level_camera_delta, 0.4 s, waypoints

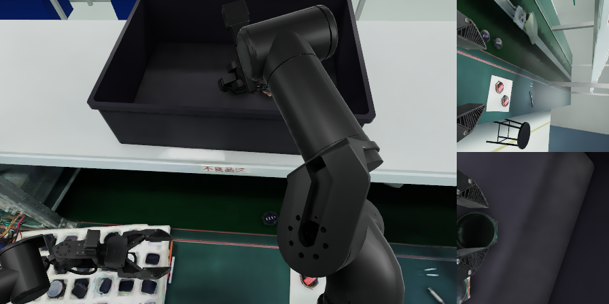R -6 528 549, -21 79 58, 94 0 34, 54. L -193 758 178, 96 28 6, 7 -1 -100, 73. Camera 1017, -5 84 54, 100 6 0

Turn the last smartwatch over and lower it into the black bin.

R498500500500500500517 L500500500500500500501
